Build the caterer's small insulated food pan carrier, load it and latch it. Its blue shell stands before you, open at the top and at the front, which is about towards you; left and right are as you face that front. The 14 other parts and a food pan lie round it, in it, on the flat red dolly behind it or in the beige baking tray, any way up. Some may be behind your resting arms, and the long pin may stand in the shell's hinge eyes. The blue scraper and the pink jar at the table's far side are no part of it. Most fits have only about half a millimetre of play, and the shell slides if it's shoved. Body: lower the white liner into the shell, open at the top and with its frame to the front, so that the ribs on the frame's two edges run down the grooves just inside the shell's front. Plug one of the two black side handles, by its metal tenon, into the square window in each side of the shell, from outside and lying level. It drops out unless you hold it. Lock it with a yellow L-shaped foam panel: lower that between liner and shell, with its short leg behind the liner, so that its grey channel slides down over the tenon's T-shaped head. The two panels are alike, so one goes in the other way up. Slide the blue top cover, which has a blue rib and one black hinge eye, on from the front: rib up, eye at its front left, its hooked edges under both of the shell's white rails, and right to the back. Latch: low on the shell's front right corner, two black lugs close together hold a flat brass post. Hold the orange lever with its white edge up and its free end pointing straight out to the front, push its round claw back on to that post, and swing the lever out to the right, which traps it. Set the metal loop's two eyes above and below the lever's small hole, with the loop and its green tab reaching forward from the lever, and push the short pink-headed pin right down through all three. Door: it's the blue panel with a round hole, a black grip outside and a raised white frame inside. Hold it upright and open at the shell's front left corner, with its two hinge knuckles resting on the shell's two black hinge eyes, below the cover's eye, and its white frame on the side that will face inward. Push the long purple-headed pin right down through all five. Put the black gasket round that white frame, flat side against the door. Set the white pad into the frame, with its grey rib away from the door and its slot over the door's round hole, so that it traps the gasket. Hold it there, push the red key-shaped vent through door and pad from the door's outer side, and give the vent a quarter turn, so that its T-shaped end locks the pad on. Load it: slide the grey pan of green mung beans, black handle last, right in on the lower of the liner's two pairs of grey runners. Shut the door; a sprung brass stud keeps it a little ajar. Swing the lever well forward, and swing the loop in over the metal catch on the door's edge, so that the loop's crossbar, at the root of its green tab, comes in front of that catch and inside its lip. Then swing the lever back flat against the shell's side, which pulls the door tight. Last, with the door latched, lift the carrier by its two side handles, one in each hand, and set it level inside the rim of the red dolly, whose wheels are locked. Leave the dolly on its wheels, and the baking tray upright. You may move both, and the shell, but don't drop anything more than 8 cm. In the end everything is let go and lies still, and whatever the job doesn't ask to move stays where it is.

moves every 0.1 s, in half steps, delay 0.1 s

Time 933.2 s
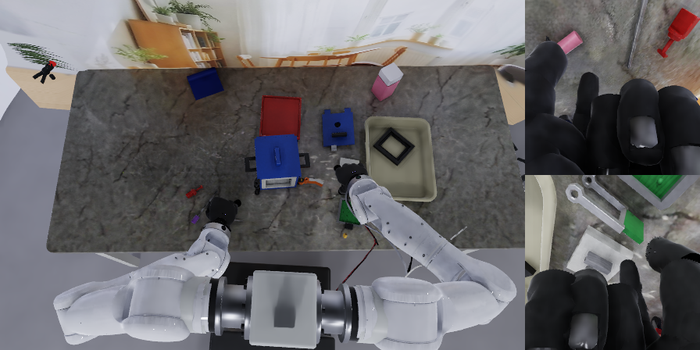C570 R566804350471596492476485404017e624731262 L471808325517599500505499600023e399736252

R504534496 L502530504
R502526496 L502524502
R502522496 L502520502
R502518498 L500518502
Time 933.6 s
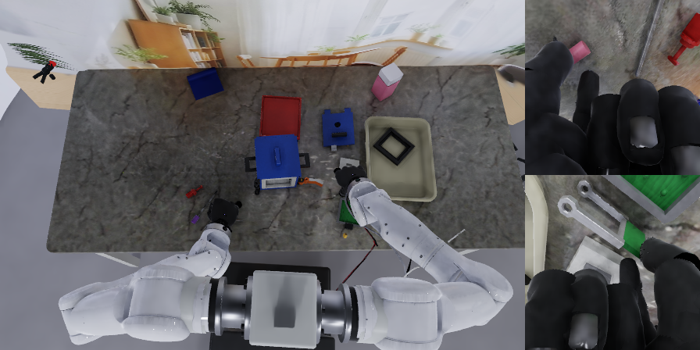C570 R566809349471596492476485404012e623732261 L472813325517599499506500600018e401738252

R502518498 L500516502
R502516498 L500516500
R502518496 L502516500
R502516496 L500514500
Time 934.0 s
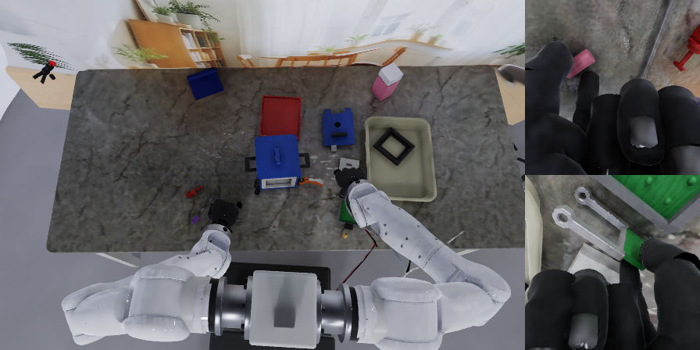C570 R567811349471596492476485404012e622733261 L472816326517599499506500600018e402739252

R502510498 L500506500
R500504500 L500506500
L500506500
L500506500
